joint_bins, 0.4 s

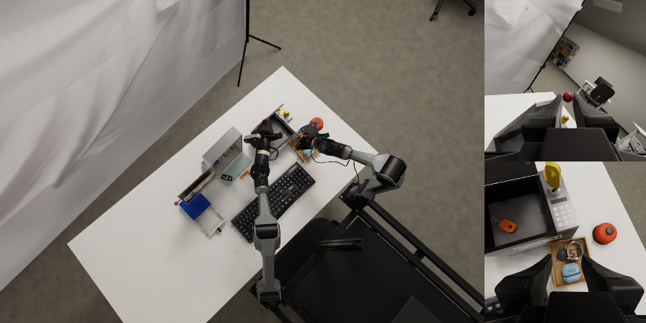R joints 1 90 -50 -29 35 50, 349 -296 124, 45 -20 -87, -34 -94 4, 47. L joints -40 134 -110 34 -23 -68, 503 -171 261, 62 -79 -1, -62 -50 60, 17. Camera 189 252 1434, 21 -19 -96, -68 -73 -1

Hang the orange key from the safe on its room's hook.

117 139 103 189 130 14 119 128 128 128 128 128 128 38
